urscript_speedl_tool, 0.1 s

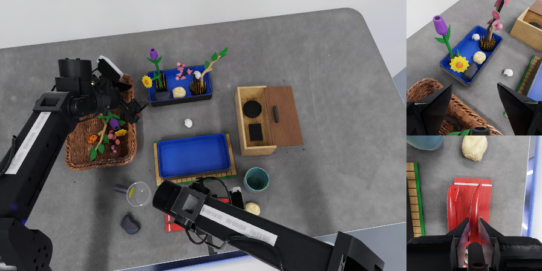R 21 697 49, 19 98 4, 14 1 -99, 13. L -174 609 347, 51 70 50, 69 0 -72, 69. Camera 743, 0 93 36, 100 0 0

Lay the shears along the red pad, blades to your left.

speedl(in_tool([-0.007, -0.002, 0.039, 0.00, 0.00, 0.00]), a=5) # right
rq_move(255) # right
speedl(in_tool([0.000, 0.000, 0.000, 0.00, 0.00, 0.00]), a=5) # left
rq_move(52) # left
